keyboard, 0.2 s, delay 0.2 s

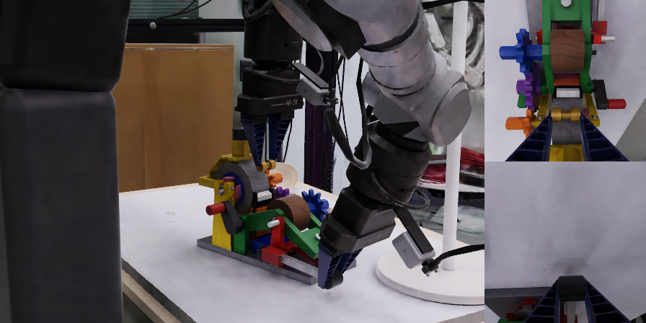R 121 362 919, -26 94 24, -69 0 -72, 26. L 38 225 1083, -1 100 0, -71 -1 -71, 30. Camera 385, 0 21 98, 100 0 0

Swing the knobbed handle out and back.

R> r10 w1 i2 j2 x26 L> x30
